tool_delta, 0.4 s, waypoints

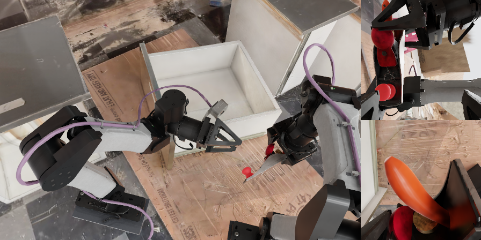R 264 675 307, -17 99 1, 45 9 -89, 56. L 134 624 303, 93 6 -36, -4 -97 -26, 78. Camera 991, 0 86 52, 100 0 0

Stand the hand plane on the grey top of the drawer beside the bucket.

R456481450509501479460 L500500500500500500501
